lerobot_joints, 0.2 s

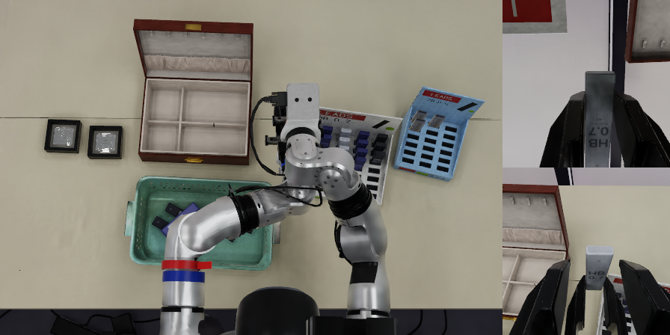R joints -96 -20 19 32 97 63 -72, 434 -26 284, 84 8 -53, 7 -100 -4, 38. L joints -104 20 -92 19 68 9 -69, 440 -27 223, 97 6 -24, -5 100 3, 19. Camera 1 35 1367, 28 1 -96, 3 -100 0
{"right_j1.pos": -96.4, "right_j2.pos": -20.3, "right_j3.pos": 18.7, "right_j4.pos": 32.0, "right_j5.pos": 96.5, "right_j6.pos": 62.5, "right_j7.pos": -71.8, "right_grip.pos": 47, "left_j1.pos": -103.9, "left_j2.pos": 19.9, "left_j3.pos": -92.4, "left_j4.pos": 19.5, "left_j5.pos": 67.8, "left_j6.pos": 8.8, "left_j7.pos": -69.4, "left_grip.pos": 24}

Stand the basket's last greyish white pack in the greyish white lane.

{"right_j1.pos": -97.8, "right_j2.pos": -20.1, "right_j3.pos": 21.5, "right_j4.pos": 37.0, "right_j5.pos": 90.8, "right_j6.pos": 60.5, "right_j7.pos": -64.3, "right_grip.pos": 48, "left_j1.pos": -103.9, "left_j2.pos": 19.9, "left_j3.pos": -92.4, "left_j4.pos": 19.5, "left_j5.pos": 67.8, "left_j6.pos": 8.8, "left_j7.pos": -69.5, "left_grip.pos": 9}
